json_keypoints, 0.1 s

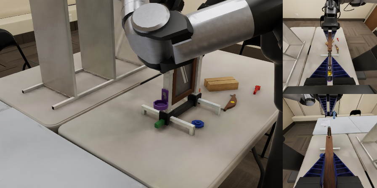R 380 -100 330, 1 89 -46, 100 -1 0, 25. L 381 46 402, 0 -84 -54, -100 -1 2, 13. Camera -206 912 640, 58 -68 -45, -76 -65 0
{"right": {"points": [379.5, -207.0, 384.8, 357.9, -100.0, 330.2, 402.8, -100.3, 330.1]}, "left": {"points": [381.1, 146.6, 467.7, 364.0, 45.9, 402.7, 397.4, 46.2, 402.0]}}

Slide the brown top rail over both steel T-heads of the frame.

{"right": {"points": [379.2, -197.5, 385.3, 369.8, -90.5, 330.9, 389.8, -90.6, 330.9]}, "left": {"points": [381.1, 146.8, 467.6, 364.1, 46.0, 402.6, 397.4, 46.3, 402.0]}}
